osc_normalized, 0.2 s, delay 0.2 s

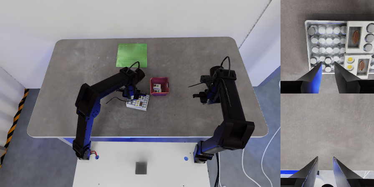R 250 -336 149, 0 0 -100, 2 -100 0, 24. L 316 65 53, -1 0 -100, -20 -98 0, 19. Camera -158 -19 968, 49 3 -87, 3 -100 -2

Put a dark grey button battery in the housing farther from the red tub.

[0.000, 0.000, 0.000, 0.000, 0.000, 0.000, 0.50, -0.002, -0.002, -0.030, 0.000, 0.000, 0.000, 0.57]
